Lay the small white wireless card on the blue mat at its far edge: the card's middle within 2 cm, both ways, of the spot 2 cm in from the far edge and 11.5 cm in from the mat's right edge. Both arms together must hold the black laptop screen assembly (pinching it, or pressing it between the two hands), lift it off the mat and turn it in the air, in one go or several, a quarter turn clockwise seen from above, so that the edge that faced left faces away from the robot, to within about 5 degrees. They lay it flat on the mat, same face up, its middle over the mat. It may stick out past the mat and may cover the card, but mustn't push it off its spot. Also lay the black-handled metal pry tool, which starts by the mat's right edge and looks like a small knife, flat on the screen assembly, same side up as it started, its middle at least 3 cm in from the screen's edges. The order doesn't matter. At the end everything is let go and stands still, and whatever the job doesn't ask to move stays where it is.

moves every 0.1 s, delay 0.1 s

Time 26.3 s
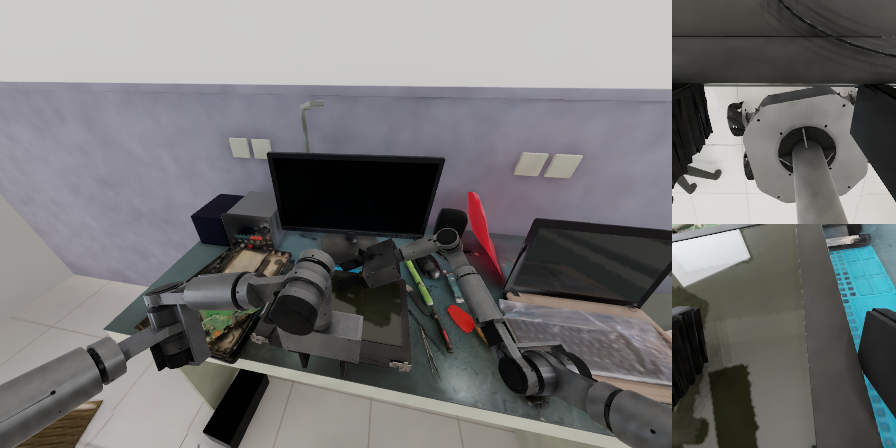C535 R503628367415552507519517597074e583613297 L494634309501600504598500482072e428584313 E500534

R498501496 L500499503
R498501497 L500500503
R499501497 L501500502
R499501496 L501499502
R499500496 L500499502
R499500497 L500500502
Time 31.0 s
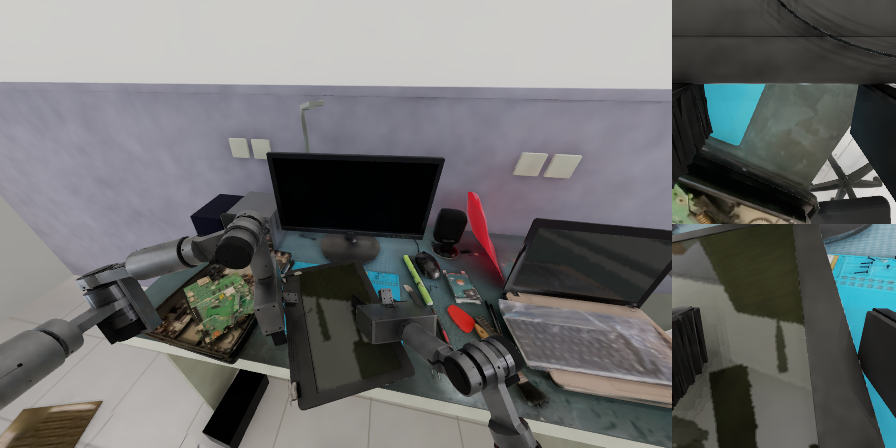C535 R522629347474553581597518518074e574630238 L465634332503600499522499402072e397581320 E500534

R496500480501518501500 L499502518501518499500
R495505480501518501500e497502516 L500506517500518500500
R495506484501514500500e498502520 L501510513500515500500
R494506488501511500500 L502511510500511499500
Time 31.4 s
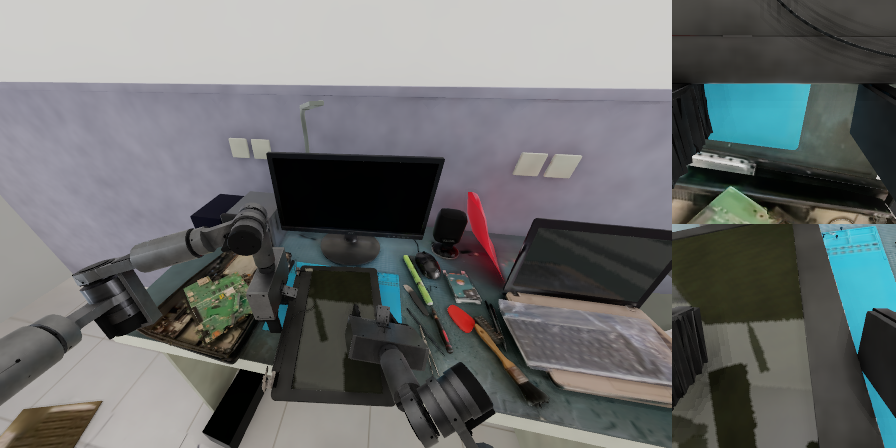C535 R522631338498553585598519491074e572630240 L464636340503600499494499400072e396579320 E500534

R495509492501507501500 L503511506499507499500
R495510495500503501500e504502515 L503511503500505500500
R496510497e509504522 L503511501
R496507501 L502510499
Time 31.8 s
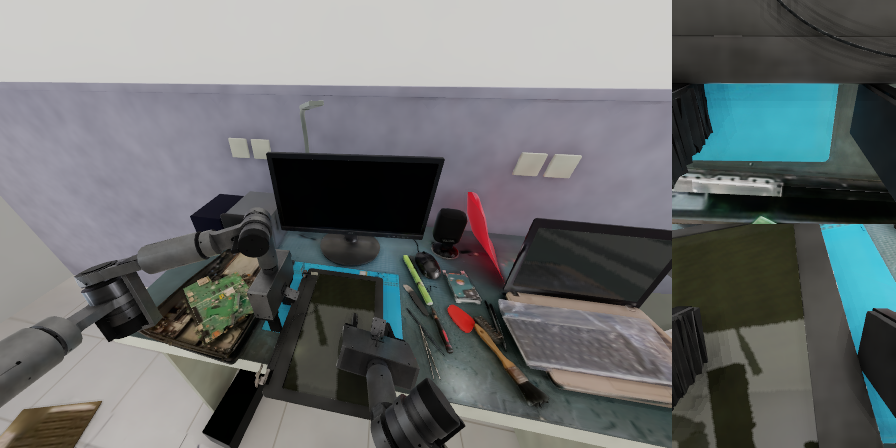C535 R521636335507553584597518481074e572630244 L464641343503600499483499401072e397580320 E500534

R497504500 L502505499e501507497
R497501499e502501506 L503501499e501505498
R497499500e502500506 L503500498
R497498500 L503499499
